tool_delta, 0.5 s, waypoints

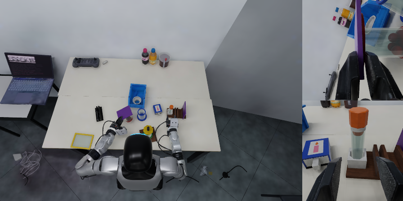R 166 1060 449, -2 22 98, 100 1 2, 45. L -167 1015 416, 42 12 90, 34 90 -27, 9. Camera 1129, 2 88 48, 100 -2 0

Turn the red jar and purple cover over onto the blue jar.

R500500500500500500501 L525480497494502452491
